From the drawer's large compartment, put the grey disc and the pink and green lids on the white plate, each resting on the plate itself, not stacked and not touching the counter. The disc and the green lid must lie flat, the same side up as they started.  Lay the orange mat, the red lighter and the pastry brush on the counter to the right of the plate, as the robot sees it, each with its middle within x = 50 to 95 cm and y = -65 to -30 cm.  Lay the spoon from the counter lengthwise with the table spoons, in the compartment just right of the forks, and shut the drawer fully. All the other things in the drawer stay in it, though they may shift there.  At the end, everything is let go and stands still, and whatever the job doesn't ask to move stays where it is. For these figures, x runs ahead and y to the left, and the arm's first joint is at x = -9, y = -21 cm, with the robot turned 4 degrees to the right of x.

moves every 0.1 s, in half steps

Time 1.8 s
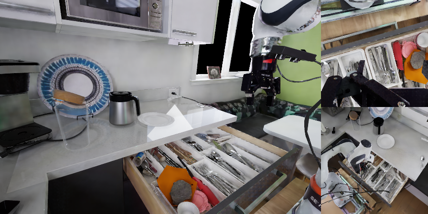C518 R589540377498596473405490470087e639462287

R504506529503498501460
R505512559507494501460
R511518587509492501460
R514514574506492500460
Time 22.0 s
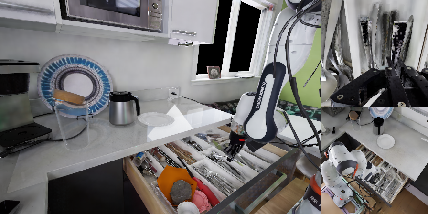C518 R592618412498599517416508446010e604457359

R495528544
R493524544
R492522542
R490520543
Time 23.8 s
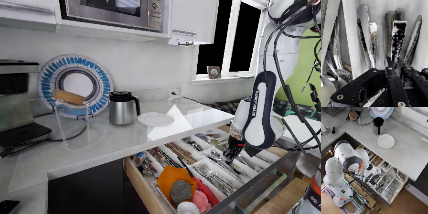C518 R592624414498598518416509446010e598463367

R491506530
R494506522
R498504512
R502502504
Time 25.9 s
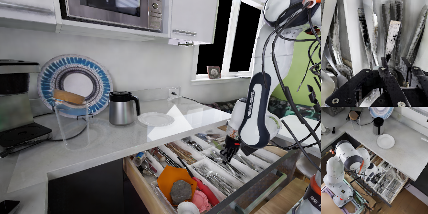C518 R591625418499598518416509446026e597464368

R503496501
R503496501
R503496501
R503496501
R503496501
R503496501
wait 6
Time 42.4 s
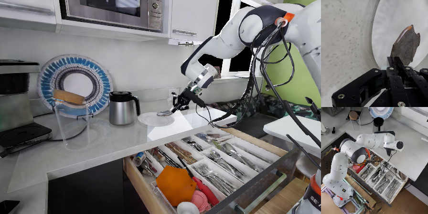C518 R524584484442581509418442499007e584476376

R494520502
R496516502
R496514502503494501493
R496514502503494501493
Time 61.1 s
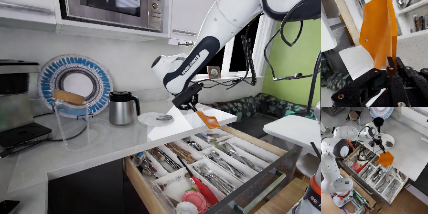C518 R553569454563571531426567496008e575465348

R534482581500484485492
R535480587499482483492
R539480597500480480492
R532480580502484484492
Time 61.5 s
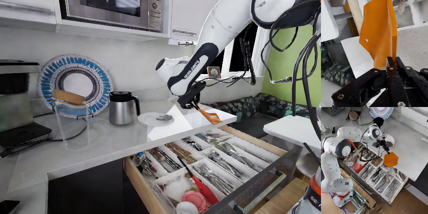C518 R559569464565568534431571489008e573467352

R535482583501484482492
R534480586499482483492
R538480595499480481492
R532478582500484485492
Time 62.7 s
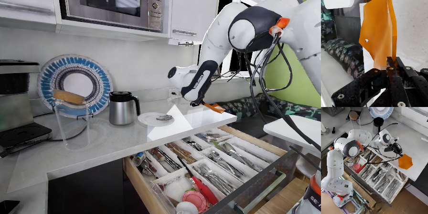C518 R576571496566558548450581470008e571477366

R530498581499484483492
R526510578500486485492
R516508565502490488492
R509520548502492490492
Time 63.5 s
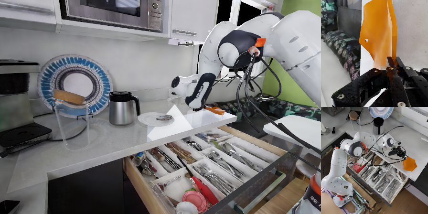C518 R581581506566555551459584464008e568487373

R494512516506500500492
R494508516506500500492
R495502513506500500492
R493500514506500500492
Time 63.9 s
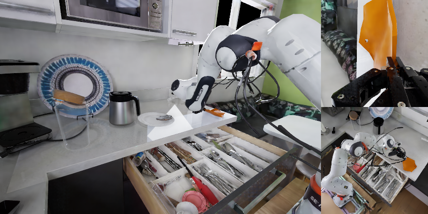C518 R581584506566555551459584464008e567489374

R493500514506502500492
R495506513506502500492
R495510513506502500492
R496508510506502500492
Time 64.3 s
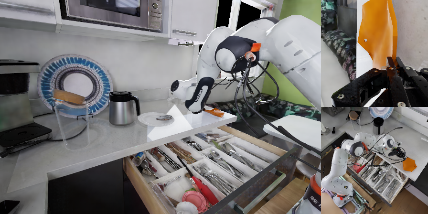C518 R581585506566554552459584464008e567489374

R496506510
R498504510
R498502510
R498502510
R498502510
R498502510
R498502510
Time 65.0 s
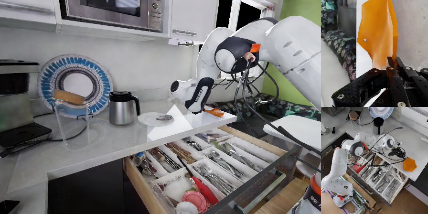C518 R580585507566554552459584464008e567490375

R498502510504500500520
R498502510504500500520
R498502510504500500519
R498498510504502500510
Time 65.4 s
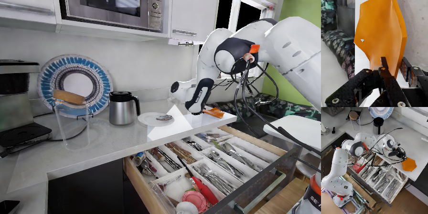C518 R581587507566554552459584464026e567490375

R496492510506502500500
R495490509
R497490508
R498490505
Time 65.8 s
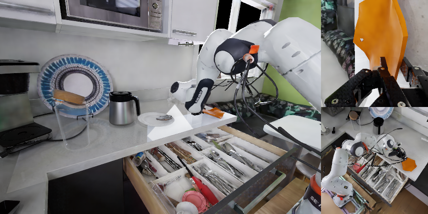C518 R580587507566554552459584465028e567491375

R498490505
R498490505
R498490505
R498490505
R498490505
R500490504
R501492502
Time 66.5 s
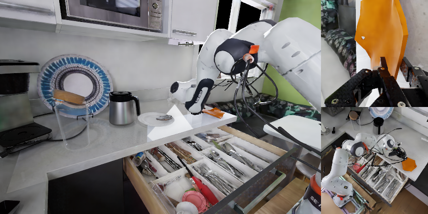C518 R580586508566553553459585466028e567491376

R502494499
hold
hold
hold
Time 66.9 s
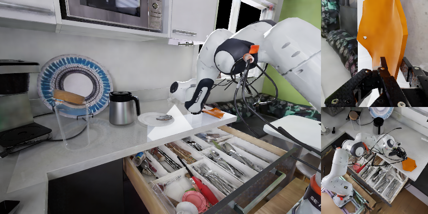C518 R580586508567552553459585467028e567491376

hold
hold
R479488481
R457478464
R453474461
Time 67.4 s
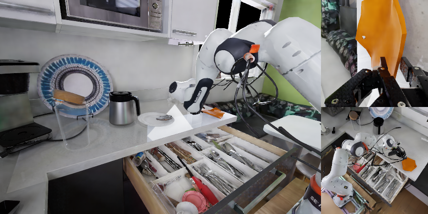C518 R578585507567552553460585467028e567490375

R452446453
R459422450
R468430429495502509500
R474448407491502515500
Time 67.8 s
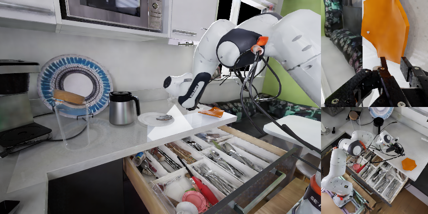C518 R570576502567552553459586469028e566485370

R479472387486504519500
R481494373483506522500
R483508366484506524500
R484518364482508525500
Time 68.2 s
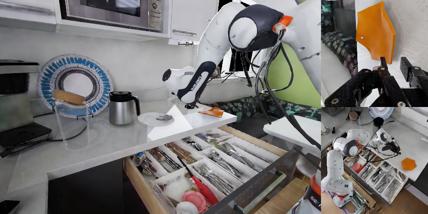C518 R566573490564559550452581466028e570476363

R490518385485506521500
R490518385485508521500
R488518384486508523500
R485520376484510524500
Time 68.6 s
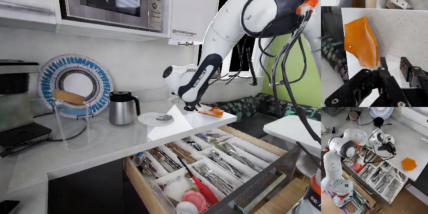C518 R563574478560566546445575464028e575469358

R489516392485508521500
R487516388485508521500
R489516385485508521500
R487518375484508524500
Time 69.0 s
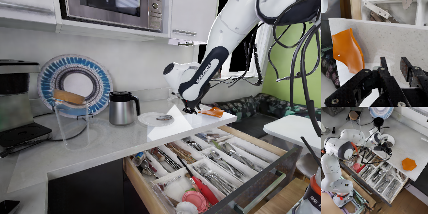C518 R560576468556571542439570462028e579465355

R489516392487508521500
R490516389487508521500
R489518385486508523500
R485520376484510524500
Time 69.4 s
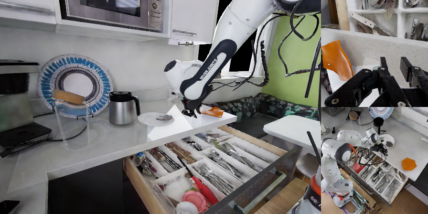C518 R557577454551577538433563461028e584460350

R488518394485508521500
R487520393486508523500
R486526391486508523500
R483532381485508526500
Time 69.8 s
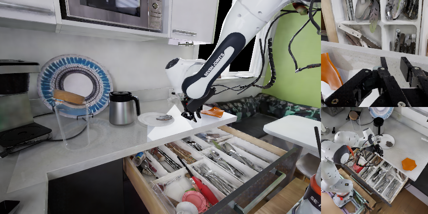C518 R554579442546583533427556461028e589457347

R483530399486506523500
R483534399487508525500
R483540399488508527500
R482546390486508528500
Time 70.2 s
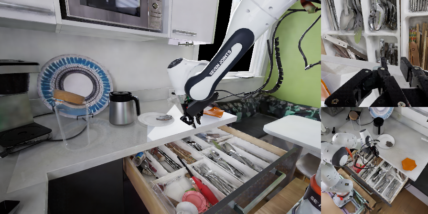C518 R551583431540587528422548461028e593455344

R486540404487508525500
R486544404487508525500
R484548405487508525500
R481556397485510526500
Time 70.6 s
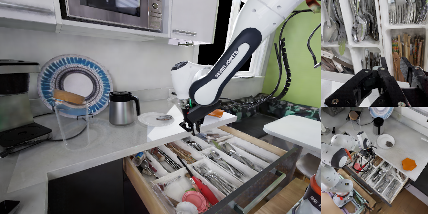C518 R548589420533591524417540461028e596454343

R485548413488508523500
R485550413488508523500
R485554413489510524500
R484560405488510527500
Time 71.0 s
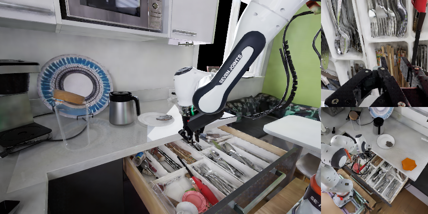C518 R546595411527594520414533461028e596454342

R487550419488510523500
R490556424488510523500
R488562431488510523500
R491570437488510523500
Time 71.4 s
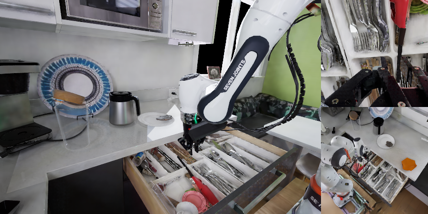C518 R543603400517598514410521462028e594454342

R495562448490510517500
R499560468491508515500
R502552484494506511500
R504548494494504511500
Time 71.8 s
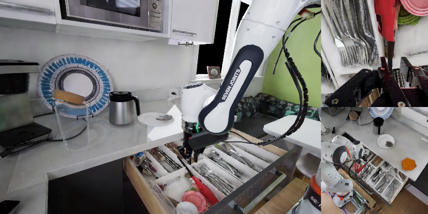C518 R542611395512599510408515465028e589456343

R508544499495502509500
R509538501497502508500
R509532501497502508500
R509528501497502508500
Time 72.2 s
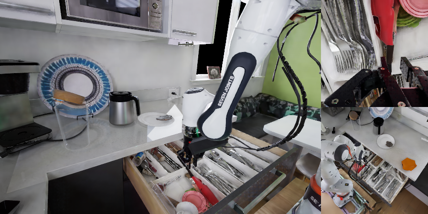C518 R541616395510599509407513465028e585458345

R509526501497502508500
R510526502499502507500
R510520502498502505500
R512516502
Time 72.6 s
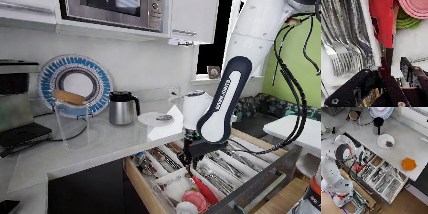C518 R541619394509599508407511465028e583460347

R510510502
R509506505
R507504506
R507504506
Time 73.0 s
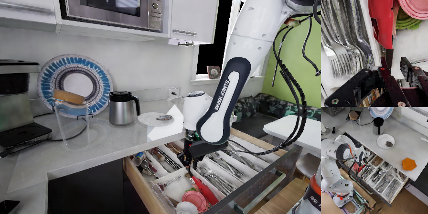C518 R541619394508599507407510465028e583460347

R509504505
R510504502
R510502502
R507502501
R507502501
R507502501
R507502501
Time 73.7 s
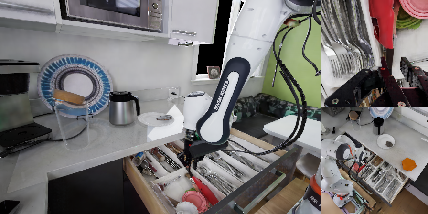C518 R542620394508599507407510465028e583460347

R507502501
R509502501
R509502501
R507500501
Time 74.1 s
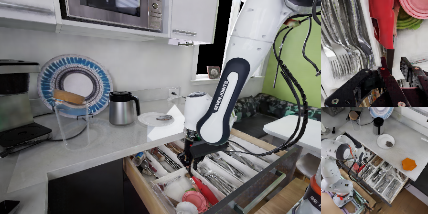C518 R542620394507600507407509465028e583460347

R505500502
R505500502
R505500502
R505500502
R505500502
R503498503
R503498503
R503498503
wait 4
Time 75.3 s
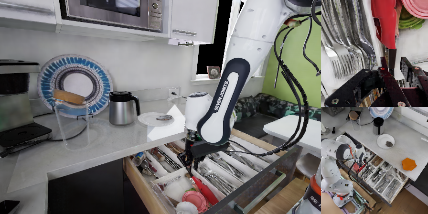C518 R543620395507599507407509466028e582460348

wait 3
R495516498
R493530499500498500500
R491540499500496500500
R491544499
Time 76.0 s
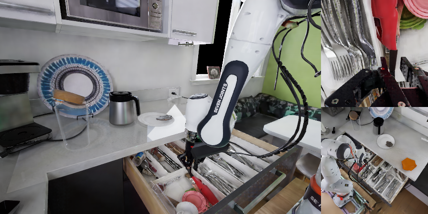C518 R543622395506599508407509465028e581461348

R491544499
R487538501
R486528504
R487528505
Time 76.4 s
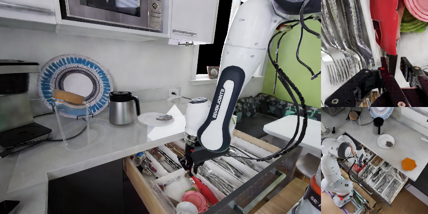C518 R543625394506599508407508464028e578463349

R492532506
R492536506
R494536507
R497532508
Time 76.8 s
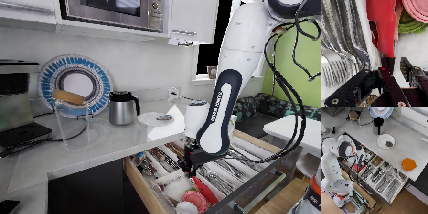C518 R542627394506599508407508463028e576465350

R499526509
R502520510
R502516510
R502514510
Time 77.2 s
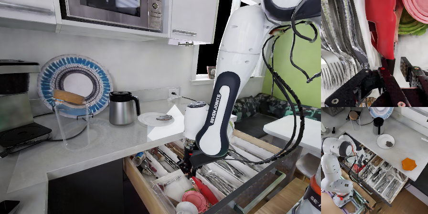C518 R541629394506599508407508463027e574466351

R502514510
R502514510
R502512510
R503510507
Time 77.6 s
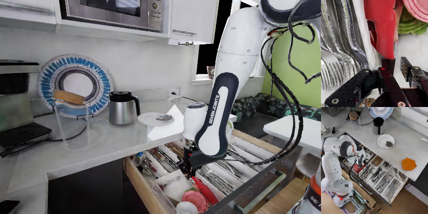C518 R541630394506600508407508464027e574467352

R504506505
R504502505
R506500504
R506500504
R506500504
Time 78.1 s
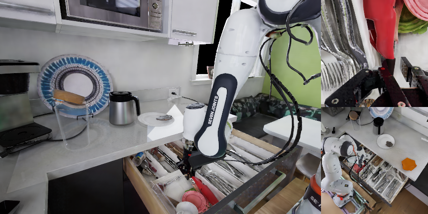C518 R541631394506600508407508464027e573467353

R506500504499500498472
R506500504499500498472
R505500502499500498476
R497496499500500500485
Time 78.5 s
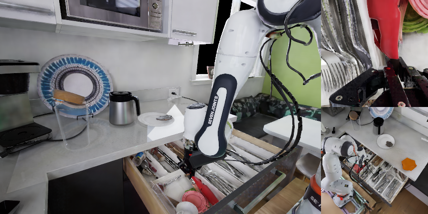C518 R542631395506600507407509464014e574468353

R496494495500498500486
R496494495500498500486
R496494495
R496494495
R496494495
R496494495
R496494495
R496494495
R496494495
R496494495
R496494495
R497496497
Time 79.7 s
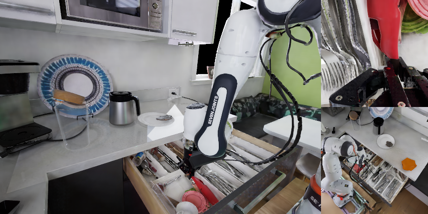C518 R542631395506600508407508463014e574467353

R499496498
hold
R504498498
R504498498
R504500498
R504500498
R504500498
R504500498
R504500498
R504500498
R504500498
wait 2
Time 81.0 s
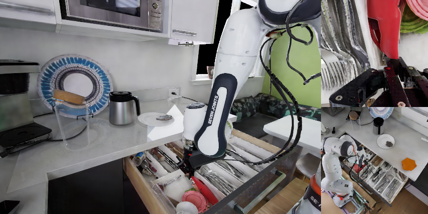C518 R541631395506600507407509463014e574467352

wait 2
R502476499
R503454497
R504412494
R508378488
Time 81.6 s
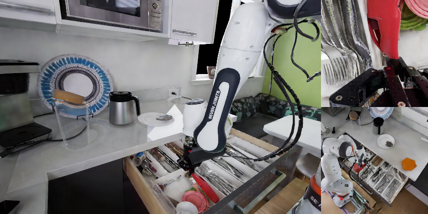C518 R541625395507599507407509464014e578463350

R511350489
R514332492
R514328507
R515328524499502503490
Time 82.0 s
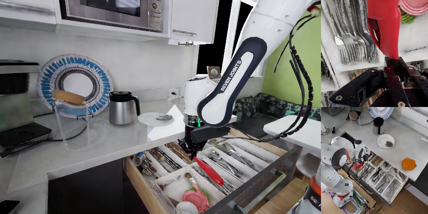C518 R541606396508599507407510463014e595454342

R512340549498502501490
R509352572
R504386596499498498490
R502418608
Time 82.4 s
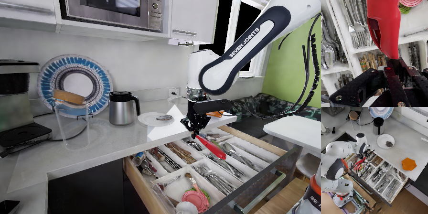C518 R543581403507600504406508466014e613449336

R500446613498498496490
R496472588
R494488594
R491500602497498497490
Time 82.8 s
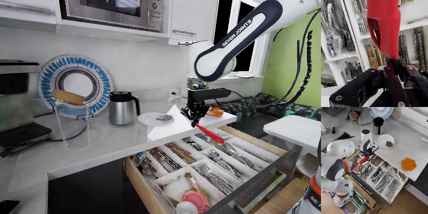C518 R544574414507600503406508466014e612450338

R490504615
R492506603
R491510608
R490512611498496494490
